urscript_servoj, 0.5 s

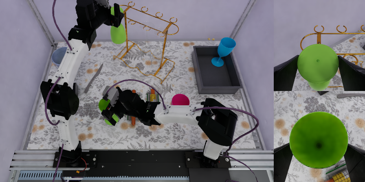R joints 66 100 60 14 -1 0, 204 147 135, 37 82 -43, 91 -40 0, 90. L joints -13 114 119 -10 18 2, 570 118 379, 86 -51 -8, -51 -86 -3, 75. Camera -173 11 945, 50 1 -86, 1 -100 -1
servoj([1.1452, 1.7394, 1.0505, 0.2439, -0.0098, -0.0060]) # right
rq_move(2) # right
servoj([-0.2328, 1.9948, 2.0813, -0.1701, 0.3162, 0.0345]) # left
rq_move(45) # left

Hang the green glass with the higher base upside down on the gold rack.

servoj([1.1454, 1.7831, 1.0835, 0.2653, -0.0073, -0.0076]) # right
rq_move(0) # right
servoj([-0.2359, 2.0535, 2.1384, -0.2022, 0.3190, 0.0356]) # left
rq_move(85) # left
